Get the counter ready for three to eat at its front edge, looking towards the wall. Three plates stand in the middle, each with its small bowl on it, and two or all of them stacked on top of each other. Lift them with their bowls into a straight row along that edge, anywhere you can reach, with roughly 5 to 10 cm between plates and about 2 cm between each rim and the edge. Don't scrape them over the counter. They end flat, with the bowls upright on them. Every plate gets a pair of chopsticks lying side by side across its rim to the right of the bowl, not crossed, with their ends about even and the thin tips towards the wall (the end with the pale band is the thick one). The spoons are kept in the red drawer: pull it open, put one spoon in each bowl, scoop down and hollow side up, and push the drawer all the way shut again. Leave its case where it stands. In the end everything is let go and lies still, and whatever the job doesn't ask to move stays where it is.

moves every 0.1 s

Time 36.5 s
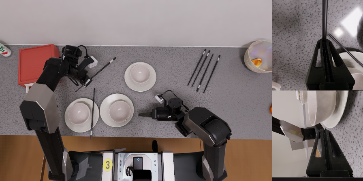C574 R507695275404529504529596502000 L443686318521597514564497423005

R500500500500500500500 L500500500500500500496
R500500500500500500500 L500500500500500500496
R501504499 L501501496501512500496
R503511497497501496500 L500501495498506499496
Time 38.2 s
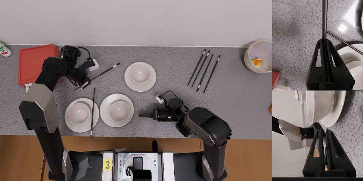C574 R507695275404529504529596502012 L444685316523597512554497416005

R500500500500500500516 L500498493500515500496
L501499490499520500496
R498499500497502496500 L501498488499527500496
R496498500495503493500 L502500486498532500496
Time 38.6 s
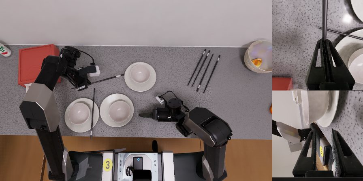C574 R508697275406534505534594497021 L444684312525597502523496403005

R491492500494504487500 L504500483498538500496
R486488500493505483500 L506500482499542500496
R483482498494505481500 L507501480500545501496
R482479498495504480500 L508502479500546502496
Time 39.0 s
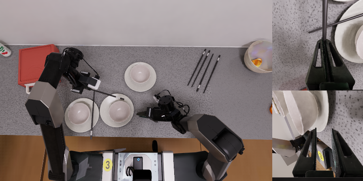C574 R505697276420559508557580481021 L445685304521597487463496407005

R482480497496503477500 L508504478500547503496
R481482497498502475500 L508506478500547503496
R480484496500501475500 L507507477499545504496
R480487496500499475500 L507506477498543504496
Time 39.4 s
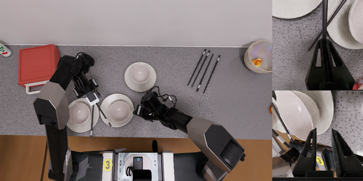C574 R501692276447584510580554475021 L447688296505597477415492449005

R483493495500498479500 L507505481497537503496
R485497495500498484500 L506507484497532503496
R491502495500498491500 L504511487497525503496
R493503497500499497500 L504514489498520503496
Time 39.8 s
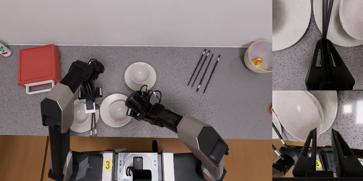C574 R497690276463592510589539476021 L449691291491596474402487487005

R498503498 L503521493499514502496
R499501498 L502527495499509501496
R499500498 L500525497499505501496
R499500498 L500521498
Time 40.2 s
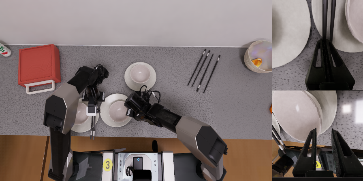C574 R497690275463593510589538476021 L449700289487596475401486498005

L500516499
L500514498
L500508499
L500504499
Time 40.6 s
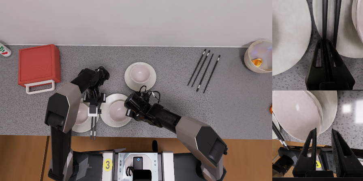C574 R497690275463593510589538476021 L449704289487596474401486498005

hold
hold
hold
L500500500501501500514
L500500500501501500508
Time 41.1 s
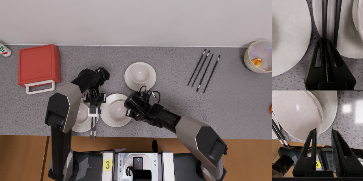C574 R497690275463593510589538476021 L449705289487596474401486499010

L500500500500500500505
hold
hold
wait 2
R498504501 L500493500500501500500
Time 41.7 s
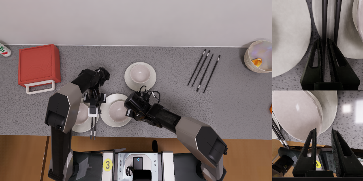C574 R497690275463593510589538476021 L449704289486596474401486499013

R496508502 L500487500500502500500
R494514502 L500474500
R493519502 L500464501
R494521501 L494461503503496500500
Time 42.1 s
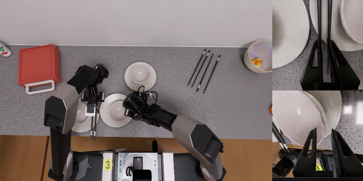C574 R494694276463592510589539476021 L449695288486595474401486500013

R495520501 L488464505504492500500
R497513500 L470478507506480500500
R499507500 L454490511508470500500
R500503500 L440497511509463500500
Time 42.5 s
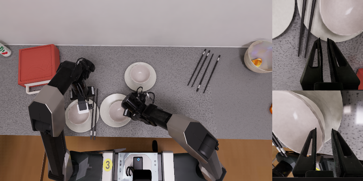C574 R494698276463593510589538476021 L438687292493598479405487471013

L437498511510461500500
L435498511510460500500
L436498511509459500500
L435499511509459501500
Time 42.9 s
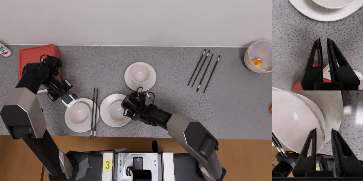C574 R493698276463592510589538476021 L414687297501600491435493424013

L435499511510460501500
L435499511510460501500
L434498511510460501500
L437499512510463501500
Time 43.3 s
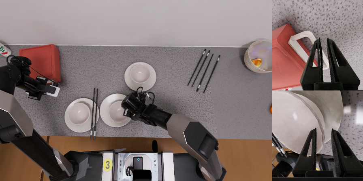C574 R493698276463593510589538476021 L390685302501600505484505401013

L441501511509466501500
L454501508507474500500
L465501506506481500500
L482501503503490500500
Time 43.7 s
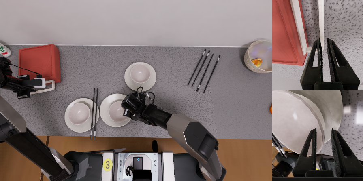C574 R493698276463593510589538476021 L375686305497599514516514402013

L492501501501497500500
L498501500
hold
hold
